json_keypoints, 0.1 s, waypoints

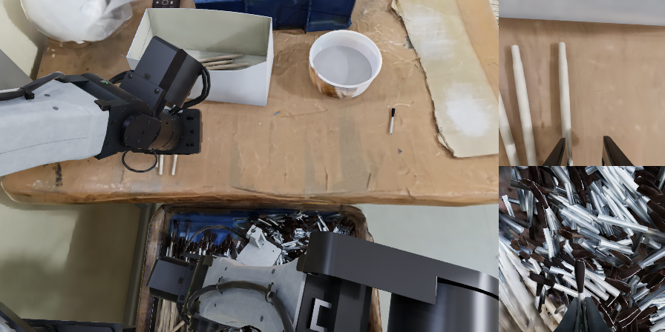R 104 36 -121, 12 -11 -99, -50 -87 4, 4. L 335 149 28, 41 -3 -91, 0 -100 4, 24. Camera 59 10 553, 39 4 -92, 4 -100 -2
{"right": {"points": [89.2, 49.6, -3.1, 109.9, 46.7, -121.8, 98.0, 25.7, -120.9]}, "left": {"points": [286.2, 153.4, 137.0, 335.4, 127.3, 28.5, 335.5, 171.5, 26.9]}}

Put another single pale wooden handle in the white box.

{"right": {"points": [90.1, 57.9, -9.5, 113.7, 55.5, -127.5, 103.6, 38.3, -127.5]}, "left": {"points": [280.0, 156.4, 122.0, 327.2, 134.3, 11.5, 327.0, 179.6, 11.7]}}
